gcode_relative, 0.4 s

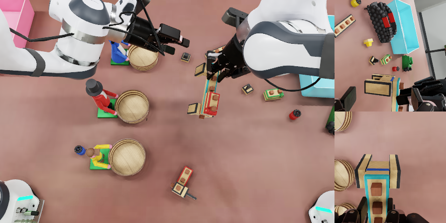R 371 -117 228, -5 34 -94, -8 -94 -34, 31. L 444 -10 266, 1 -86 -51, -27 -49 83, 77. Camera -4 -1 896, 36 3 -93, 3 -100 -2

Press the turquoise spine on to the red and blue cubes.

T1 G91 G1 X-26.4 Y1.6 Z-27.6 A-3.9 B6.8 C-14.9 S0.2
T2 G91 G1 X0.1 Y-0.5 Z0.2 A0.0 B0.0 C0.0 S77.0
